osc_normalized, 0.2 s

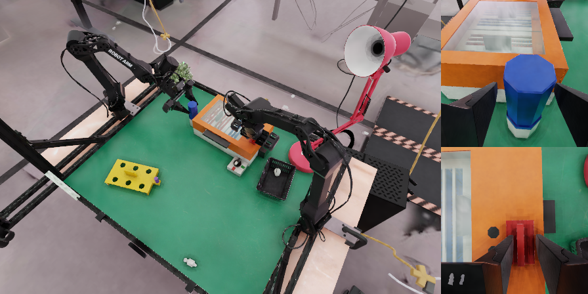R 166 -141 113, 38 -1 -93, -5 -100 0, 22. L 162 169 105, 2 -88 -48, -100 -2 -1, 55. Camera -389 -344 914, 46 31 -83, 55 -83 0

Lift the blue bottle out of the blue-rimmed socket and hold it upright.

[0.000, 0.000, 0.000, 0.000, 0.000, 0.000, 0.45, 0.000, -0.025, -0.012, 0.000, 0.000, 0.000, -0.41]
